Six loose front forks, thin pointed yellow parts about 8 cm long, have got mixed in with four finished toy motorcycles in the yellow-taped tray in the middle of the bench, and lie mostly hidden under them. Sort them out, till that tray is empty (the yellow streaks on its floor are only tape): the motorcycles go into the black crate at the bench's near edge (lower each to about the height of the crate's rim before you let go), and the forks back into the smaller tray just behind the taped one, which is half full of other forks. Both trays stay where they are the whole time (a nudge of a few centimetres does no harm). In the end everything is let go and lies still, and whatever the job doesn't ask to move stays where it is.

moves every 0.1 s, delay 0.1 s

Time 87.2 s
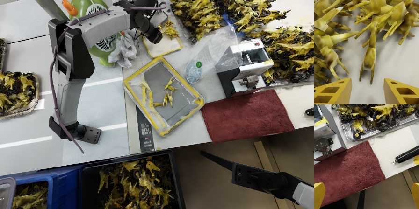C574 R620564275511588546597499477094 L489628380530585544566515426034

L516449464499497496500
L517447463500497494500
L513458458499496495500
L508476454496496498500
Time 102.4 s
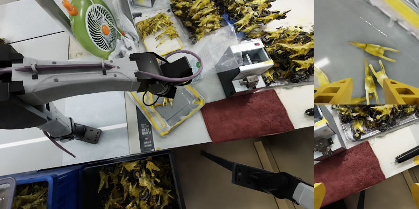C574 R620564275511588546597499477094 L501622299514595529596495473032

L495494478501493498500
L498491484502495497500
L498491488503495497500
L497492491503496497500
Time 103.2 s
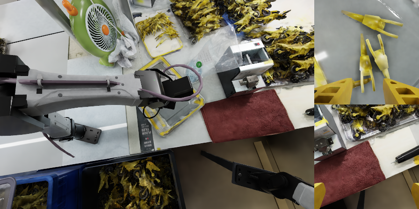C574 R620564275511588546597499477094 L500627290512595528597495476032

L499489493504497497500
L499490493504497497500
L499489496504497497500
L499488499503497497500
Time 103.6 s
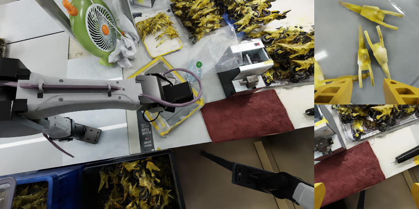C574 R620564275511588546597499477094 L500628287512595529597495476032

L498488501503498497500
L499487501503498497500
L498487501503498497500
L498487501503498497500
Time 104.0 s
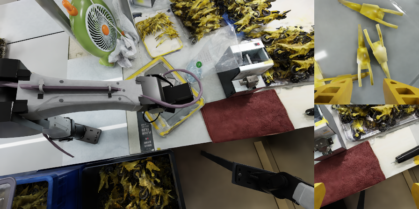C574 R620564275511588546597499477094 L500628287512595529597495477032

L499489501503498497500
L500493500502499498500
L500498500
hold
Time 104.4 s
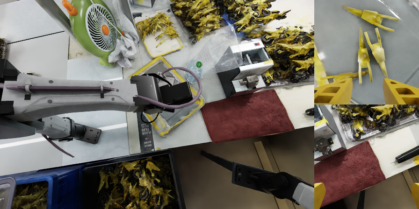C574 R620564275511588546597499477094 L500624287514594532597493478032

hold
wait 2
L500509502499500502493
L500515504499499504493
L500521505499499505500
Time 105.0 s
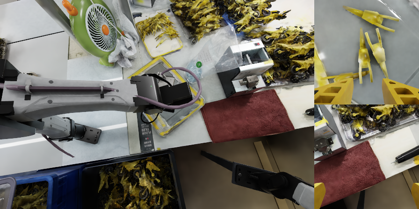C574 R620564275511588546597499477094 L500625287514594532597493478029

L500525506499499507500
L501526506499499507500
L502522507499499506500
L504515507499499504500
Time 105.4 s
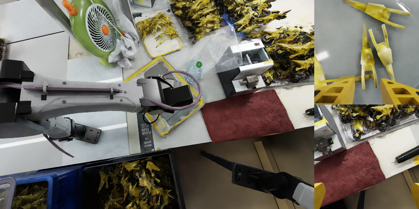C574 R620564275511588546597499477094 L499630287509595531598498478027

L505512507499499503500
L505513508499499503500
L504515508499499503500
L503514509499499503500
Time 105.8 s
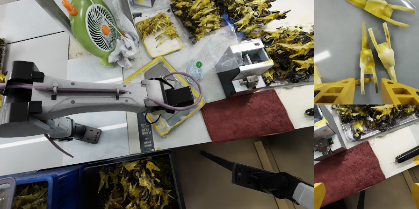C574 R620564275511588546597499477094 L499632287507595531598499478027

L503511509499499503500
L504509509
L504508508
L503508507
